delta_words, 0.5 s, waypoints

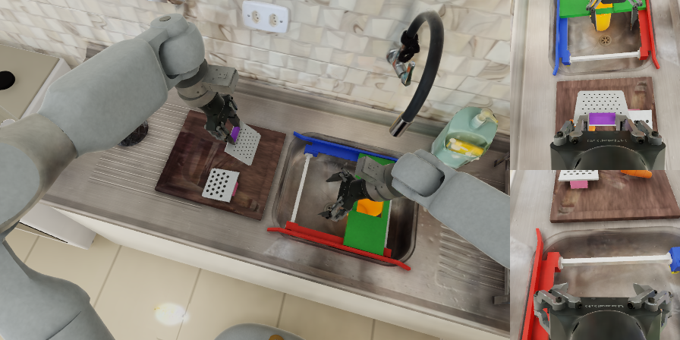R 184 875 312, -50 85 15, 32 2 95, 101. L -47 711 415, 31 95 0, -30 10 -95, 40. Camera 1025, 0 91 41, 100 0 0

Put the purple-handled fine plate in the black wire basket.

R left 140 up 18 away 3 tipaway 7 cw 1 tipleft 15 open 1 L left 163 up 94 away 58 tipaway 10 tipleft 30 close 40
